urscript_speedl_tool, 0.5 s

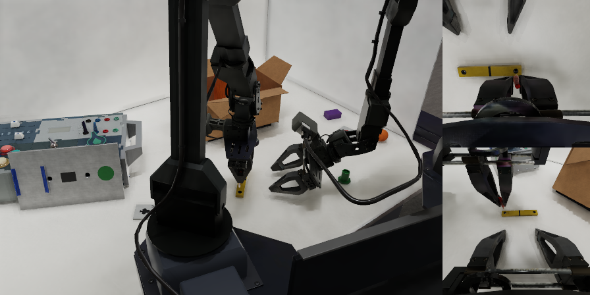R 132 558 709, -81 57 15, 18 0 98, 66. L 45 528 677, 0 100 -1, -18 -1 -98, 6. Camera 586, 0 56 83, 100 0 0

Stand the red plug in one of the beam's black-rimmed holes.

speedl(in_tool([0.000, 0.000, 0.000, 0.00, 0.00, 0.00]), a=5) # right
rq_move(1) # right
speedl(in_tool([0.001, -0.002, 0.014, 0.00, 0.00, 0.00]), a=5) # left
rq_move(255) # left
